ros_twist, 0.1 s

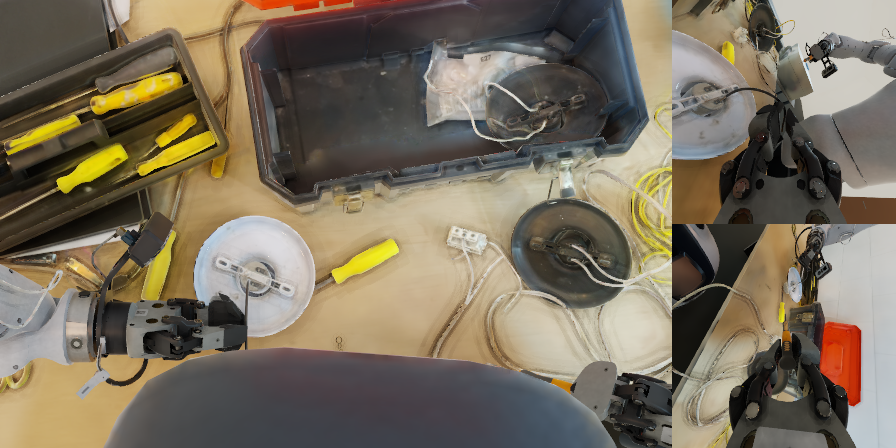R 186 -239 183, 14 89 -44, 38 36 85, 13. L 214 115 114, 9 -99 -6, -45 -9 89, 2. Camera 189 5 1027, 17 2 -99, 11 -99 0

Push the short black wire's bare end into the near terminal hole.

right_twist: {linear: {x: 0.000, y: 0.000, z: 0.000}, angular: {x: 0.00, y: 0.00, z: 0.00}}
right_gripper: {position: 0.000}
left_twist: {linear: {x: -0.002, y: 0.004, z: -0.011}, angular: {x: 0.00, y: 0.00, z: 0.00}}
left_gripper: {position: 0.000}
